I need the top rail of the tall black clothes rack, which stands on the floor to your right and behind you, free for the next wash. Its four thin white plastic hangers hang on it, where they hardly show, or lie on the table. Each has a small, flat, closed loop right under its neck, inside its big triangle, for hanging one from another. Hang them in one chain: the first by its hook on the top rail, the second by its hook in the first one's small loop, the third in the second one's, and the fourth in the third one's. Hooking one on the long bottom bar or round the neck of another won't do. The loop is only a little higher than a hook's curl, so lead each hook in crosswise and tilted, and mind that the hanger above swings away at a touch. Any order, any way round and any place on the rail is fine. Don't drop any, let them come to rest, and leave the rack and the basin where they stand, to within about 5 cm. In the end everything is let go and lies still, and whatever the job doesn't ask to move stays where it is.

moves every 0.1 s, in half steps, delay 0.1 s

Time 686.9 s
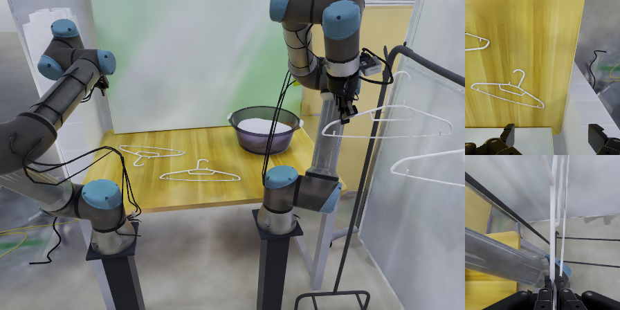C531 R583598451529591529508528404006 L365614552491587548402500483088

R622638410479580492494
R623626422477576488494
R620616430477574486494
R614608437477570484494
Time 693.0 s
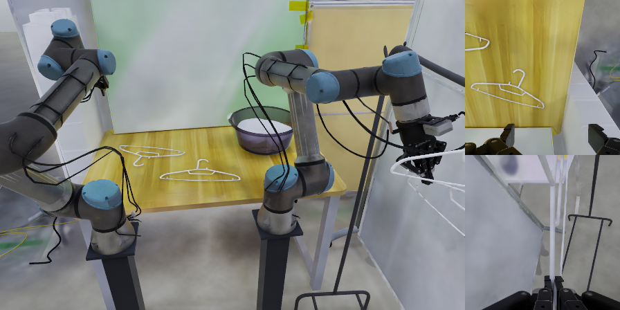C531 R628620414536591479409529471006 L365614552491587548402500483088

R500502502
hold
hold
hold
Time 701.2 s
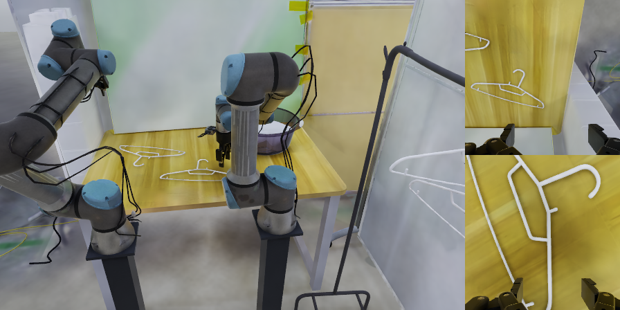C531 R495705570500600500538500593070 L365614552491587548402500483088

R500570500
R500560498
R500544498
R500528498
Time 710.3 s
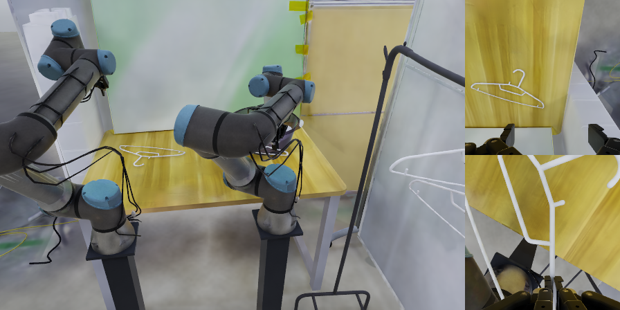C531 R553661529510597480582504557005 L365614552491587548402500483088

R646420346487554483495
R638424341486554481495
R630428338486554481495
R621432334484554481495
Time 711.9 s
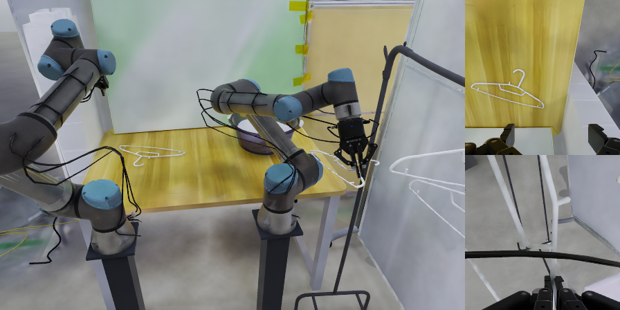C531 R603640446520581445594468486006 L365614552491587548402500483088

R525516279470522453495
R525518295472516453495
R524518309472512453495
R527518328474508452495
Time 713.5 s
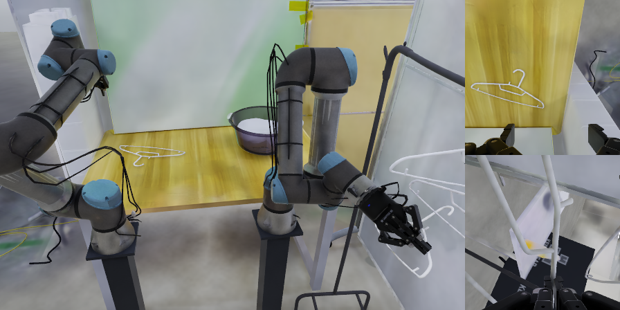C531 R618644377557523421539408502005 L365614552491587548402500483088

R512478457480492456495
R505476464483492462495
R501476470485492469495
R500482480490494477495
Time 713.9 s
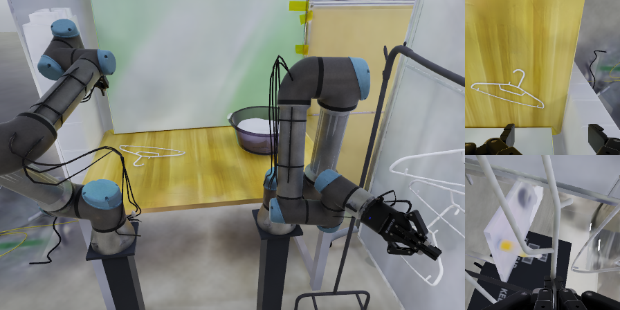C531 R620641371562506422522403510005 L365614552491587548402500483088

R499488488493496485495
R499492492497498492495
R498496496
hold
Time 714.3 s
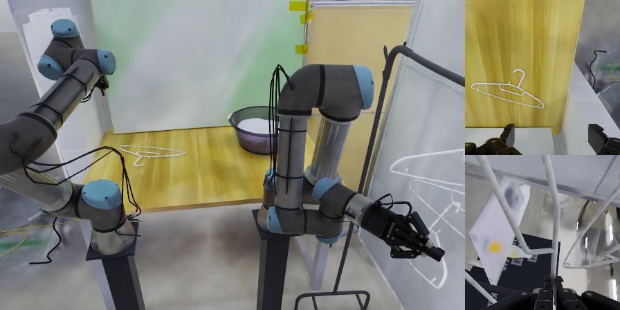C531 R620640370563500423516402513005 L365614552491587548402500483088

hold
hold
hold
hold
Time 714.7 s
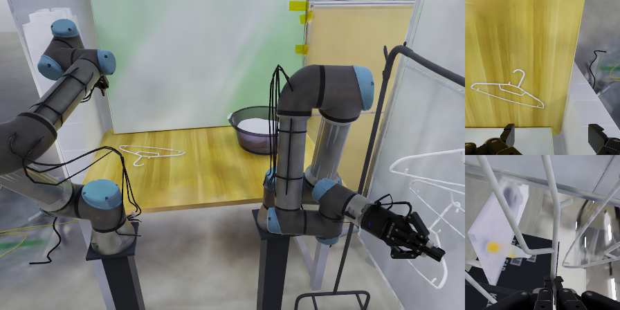C531 R619639370563500423516402513005 L365614552491587548402500483088

R500500500496504498495
R500500500494506496495
R500500498489510489495
R502500500485514483495
R504500498480520476495
R504500498474524472495
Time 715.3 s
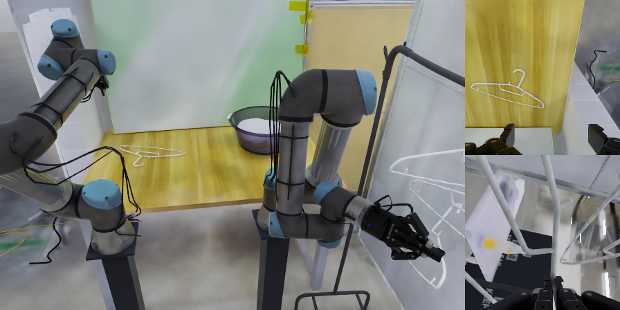C531 R619639369559493420512402517005 L365614552491587548402500483088

R504500500473528468495
R504502500469528465495
R502502502469528465495
R502502502469528465495
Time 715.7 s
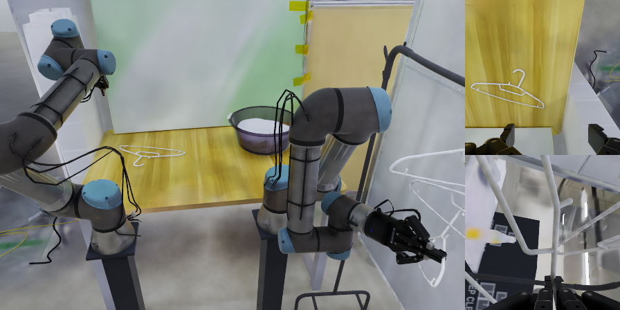C531 R620639369548476415502404528005 L365614552491587548402500483088

R502502502473526468495
R502502502476522472495
R502502502484516479495
R502502502491510487495
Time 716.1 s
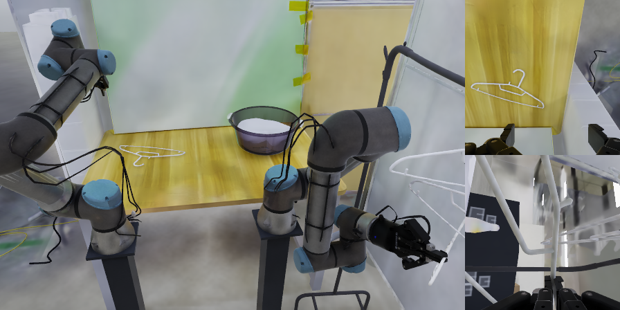C531 R620639369535461415493408539005 L365614552491587548402500483088

R502502502495506494495
hold
hold
hold
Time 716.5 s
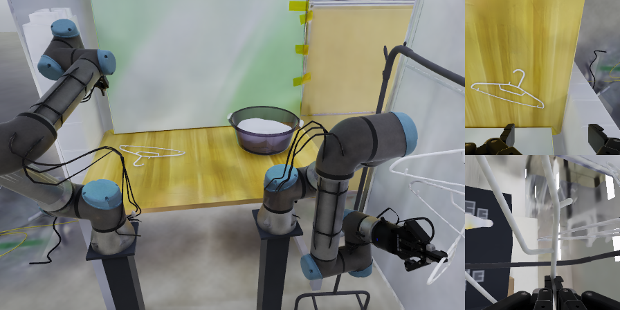C531 R620640369532458415492409541005 L365614552491587548402500483088

hold
hold
hold
hold
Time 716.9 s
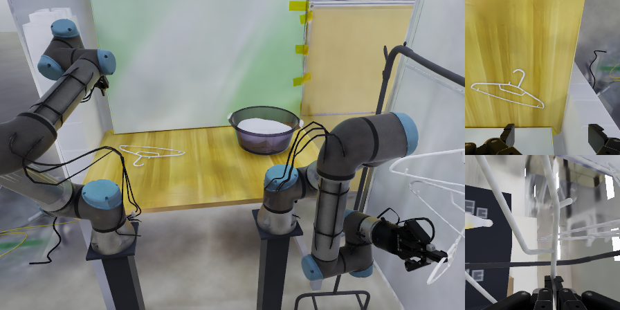C531 R620640369532458415492409542005 L365614552491587548402500483088

hold
R493496493502498498495
R485490489
R476482480502498496495
R468474475
R468468473502500496495
R468464473504500496495
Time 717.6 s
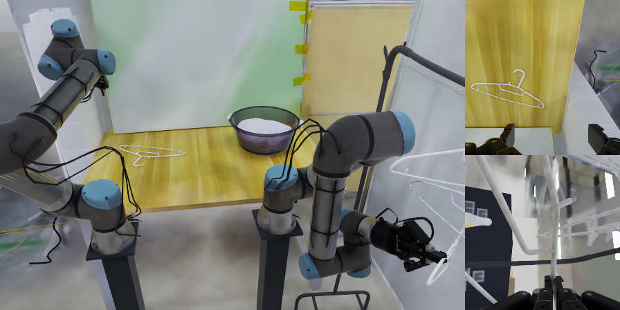C531 R617638367532458415490409541005 L365614552491587548402500483088

R472458476502500498495
R476454480500500500495
R479454482498500502495
R483454487496500504495
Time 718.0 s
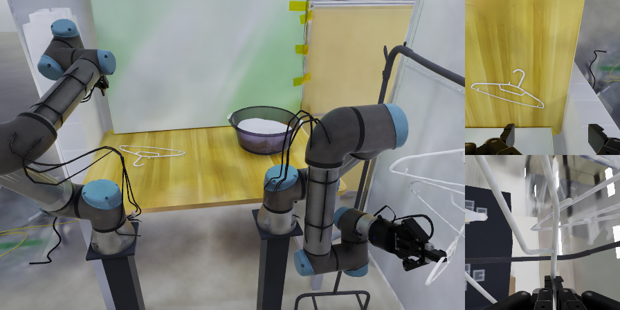C531 R614633364532459414490409540005 L365614552491587548402500483088

R485460487
R485464489
R485472487
R485478487502500498495
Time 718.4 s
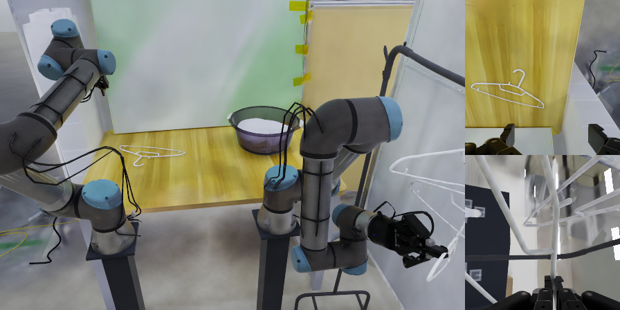C531 R612628362532458415491409541005 L365614552491587548402500483088

R485490487507500493495
R485500487509500489495
R487516489515500483495
R487528491520500478495
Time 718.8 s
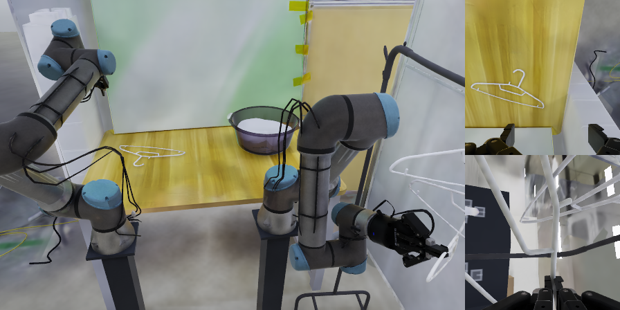C531 R611628361531460414488409539005 L365614552491587548402500483088

R490542495526500472495
R496552498529500468495
R500562500533500465495
R504568504535500463495
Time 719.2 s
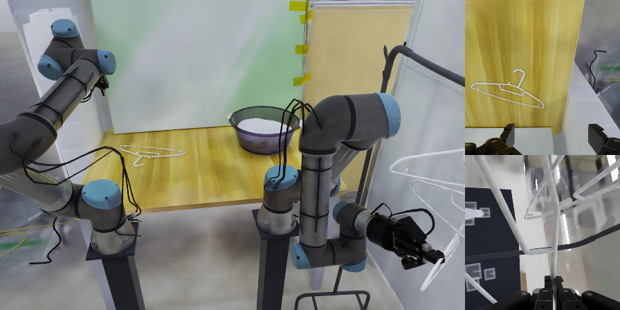C531 R610632360527465411479407531005 L365614552491587548402500483088

R507574507535500463495
R509578509535500463495
R509576511533500465495
R511572511529500468495
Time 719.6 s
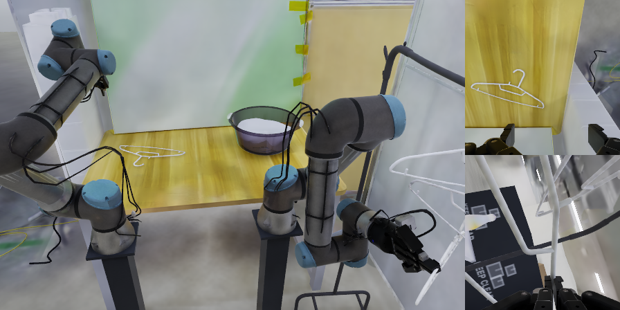C531 R611641361522475406463408516005 L365614552491587548402500483088

R509560509522500476495
R507548507515500483495
R506536504511500489495
R504524504507500493495
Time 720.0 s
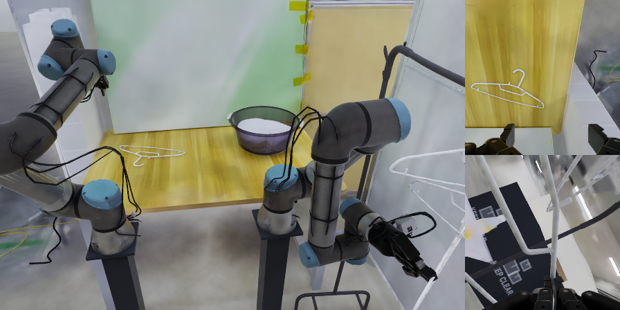C531 R612648362520481404455411508005 L365614552491587548402500483088

R502516502504502496495
R500508502
R500506502
hold
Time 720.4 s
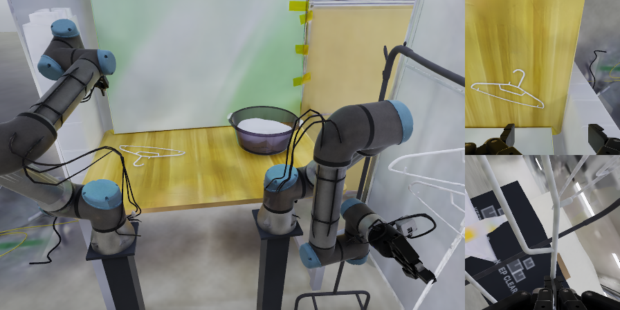C531 R612649362519483403453412507005 L365614552491587548402500483088

hold
hold
hold
hold
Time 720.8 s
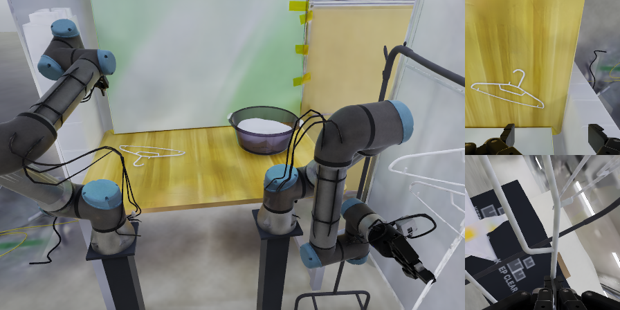C531 R612650362519483403453412507005 L365614552491587548402500483088

R500500502500498500537
R497500506500498500537
R497502512500498500537
R495502516500500500537
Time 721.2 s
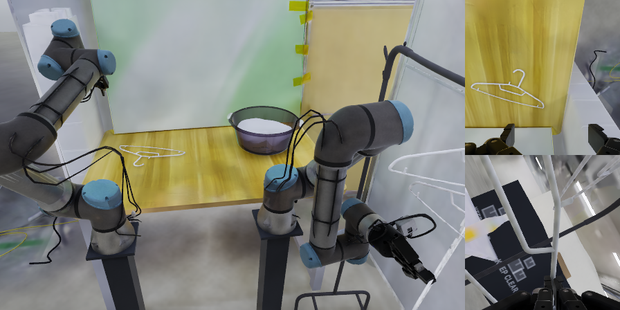C531 R612650363520483403453412506012 L365614552491587548402500483088

R495500514500500500524
R497500510500500500509
R497498506
R498498504
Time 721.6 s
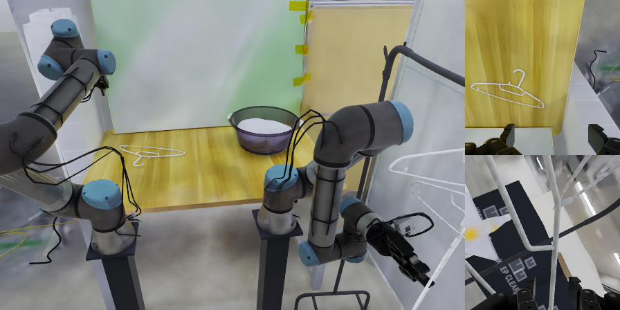C531 R612651364520484403453412505042 L365614552491587548402500483088

hold
R500496502
R500496500
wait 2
R494502518498502498528
R491506537498502498528
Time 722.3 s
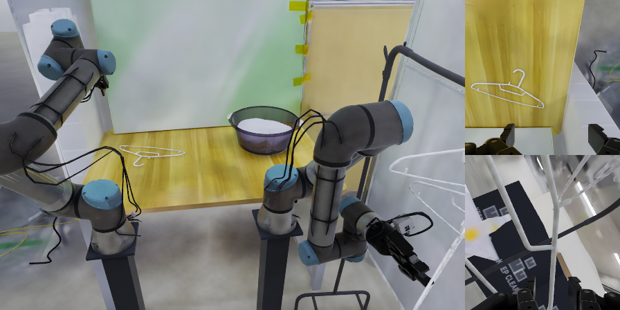C531 R612650364520483403453412506042 L365614552491587548402500483088

R481512563500502498528
R475518584502504498528
R435518553511518491514
R396514515519532484500
